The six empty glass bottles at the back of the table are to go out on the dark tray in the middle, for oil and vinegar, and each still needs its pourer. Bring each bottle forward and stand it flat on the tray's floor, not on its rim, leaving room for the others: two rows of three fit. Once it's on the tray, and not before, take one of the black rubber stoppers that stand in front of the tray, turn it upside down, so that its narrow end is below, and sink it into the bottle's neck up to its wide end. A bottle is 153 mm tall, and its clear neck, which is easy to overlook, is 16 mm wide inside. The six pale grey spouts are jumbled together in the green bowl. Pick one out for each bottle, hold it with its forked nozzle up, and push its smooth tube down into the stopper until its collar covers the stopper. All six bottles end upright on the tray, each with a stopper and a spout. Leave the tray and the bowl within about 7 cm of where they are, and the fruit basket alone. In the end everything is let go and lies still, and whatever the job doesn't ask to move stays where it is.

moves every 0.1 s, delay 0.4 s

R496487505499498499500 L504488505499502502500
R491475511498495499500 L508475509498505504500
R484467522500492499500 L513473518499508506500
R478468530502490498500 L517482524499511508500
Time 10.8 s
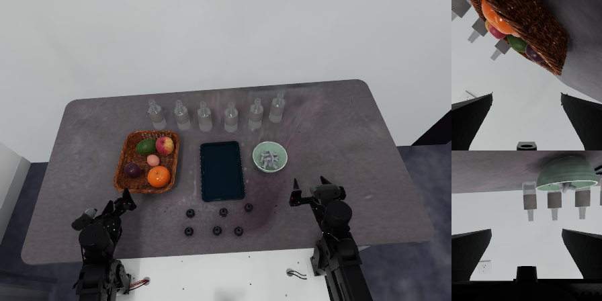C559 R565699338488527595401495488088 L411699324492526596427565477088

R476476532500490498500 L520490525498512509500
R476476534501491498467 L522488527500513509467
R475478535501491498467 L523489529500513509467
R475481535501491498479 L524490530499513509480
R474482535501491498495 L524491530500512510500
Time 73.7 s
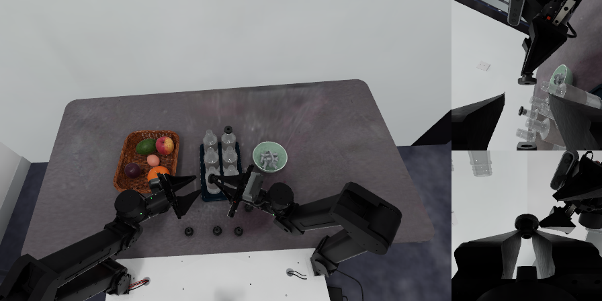C559 R489676328409487538461500408013 L477678324588500547519591464056

L517500506
L516498508
L512496508
L511497508
L510497507
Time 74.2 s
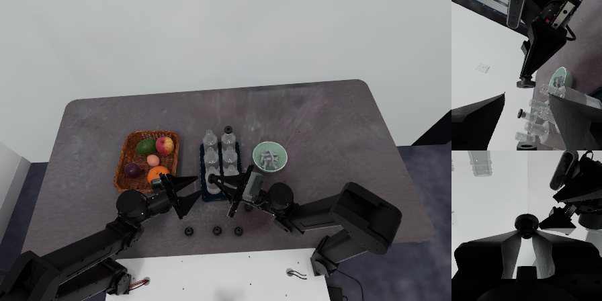C559 R489676328409487538461500408013 L480678324589500545518591463056

L508497506
L504498504
L504498503
L506498504
L507498505
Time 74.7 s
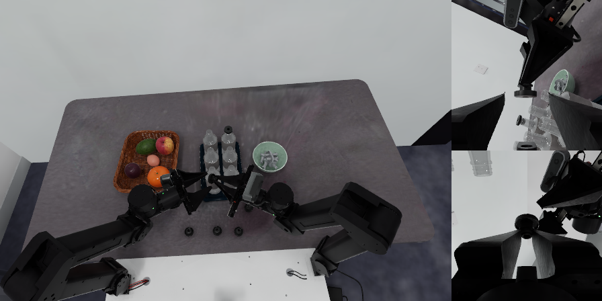C559 R489676328409487538461500408013 L485678327589500545518591463056

L506498504
L503498503
L501498502
L500498501500499500460
L500498501500499500460
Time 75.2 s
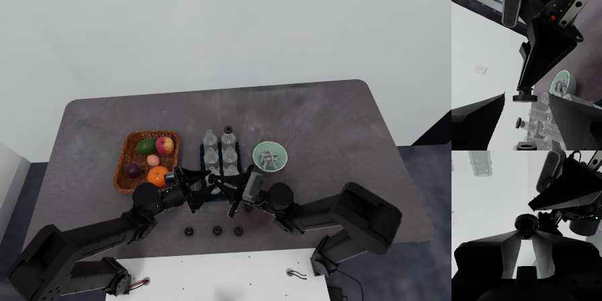C559 R489676328409487538461500408013 L488678328589500545518591463056

L500499501500499500460
L500500501500500500473
L500500501500500500473
L500500501500500500473
hold
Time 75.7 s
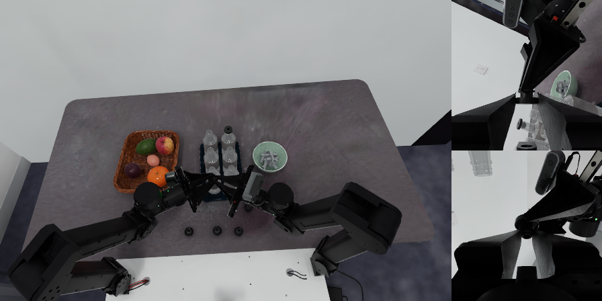C559 R489676328409487538461500408013 L488677329589500546519591463028

hold
hold
hold
R499500499500500500514
R499500499500500500513
R500500499500500500511
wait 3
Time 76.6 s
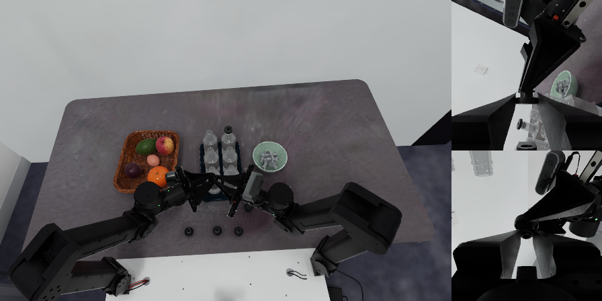C559 R488676328409487539461500408019 L489677329589500546519591463028

hold
R510503496498501497500
R520505491497502495500
R518513490492502489500 L500500506505498504490
R512520491488501483500 L499501513509496509490
R507526492485501480500 L498502518513494513490
R505529491485500479500 L498504520514494516490
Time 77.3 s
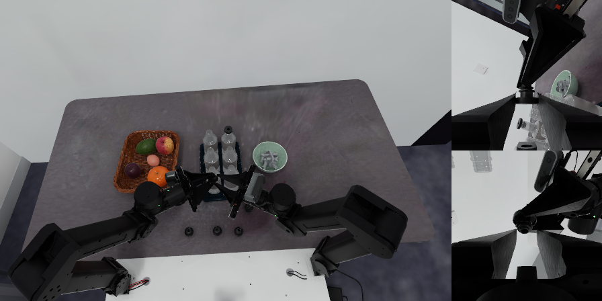C559 R491675326409488539461500408025 L488677329589500546519591463028

R504528491486500478500 L498504521514494517490
R504526491487500478500 L498504521515495518490
R503525491488499479500 L498505520514495519490
R504525491489499479500 L498505520514496520490
R503523491490498479500 L498506520514497520490
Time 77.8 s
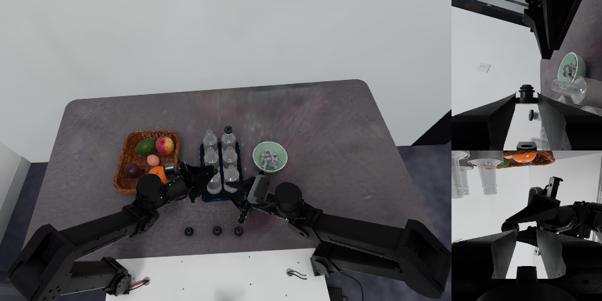C559 R496681322410516540459495409025 L488677336585506552506597478028

R503521492490498479500 L497506521513498520490
R504521491491498479500 L497506520513498520490
R504520491491498479500 L497504520513498520490
R504520491492497479500 L498505520512499521490
R504519492493497479500 L497505520512500521490
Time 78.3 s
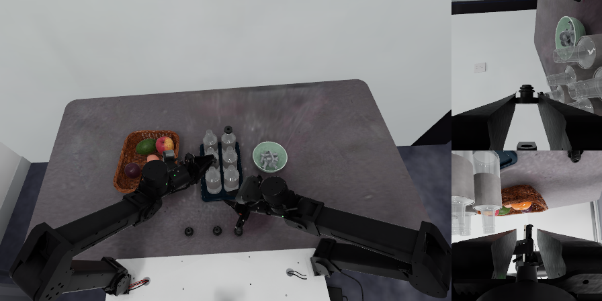C559 R497691318420551532459493409025 L487677346578518560479598498028

R504519491493496479500 L497505519511501522490
R504519491493496479500 L497505519511501522490
R505519491494495478500 L497505519511502522490
R505518492494495478500 L497506519510502522490
R505517493494495479500 L497505519509503522490
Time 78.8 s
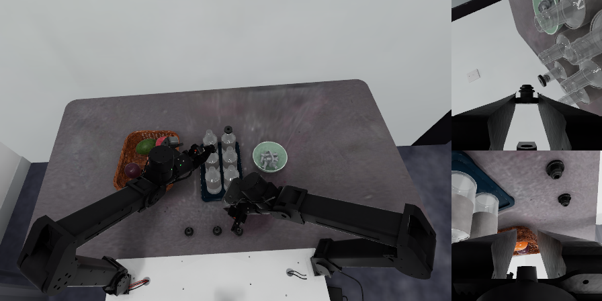C559 R498701314440578521461494408025 L486677355569529566450586514028

R505517493495495479500 L497505519509503522490
R505519494496496482500 L497506519509504522490
R505521496497497486500 L497506519508504522490
R504513498498498492500 L496506518507505522490
R502504499500499496500 L496506518507506523490
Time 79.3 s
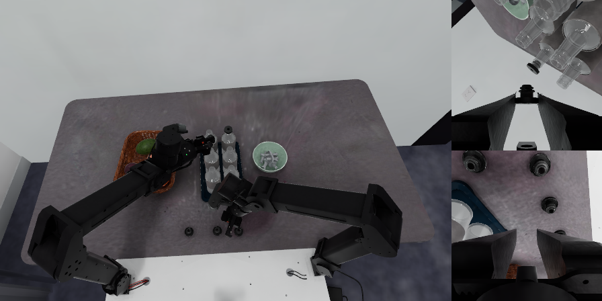C559 R499709311468594509466498406025 L485678364560541569427563527028

L496507518507506523490
L497508517506506522490
L498507510503504515490
L497507509503504513490
L498507510503505513490
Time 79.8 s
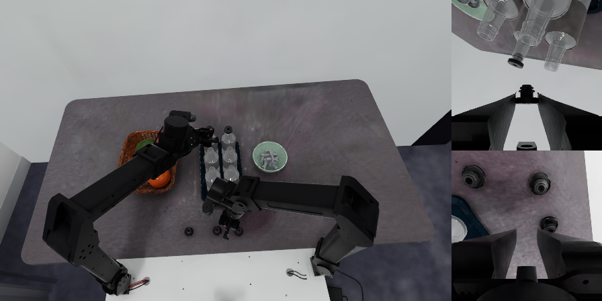C559 R500715310482598505469500405025 L484678373550551570413532538028

L498507510503505513490
L498509506501503510490
L499510503501502506490
L500511502500502504490
L500511502500502504490
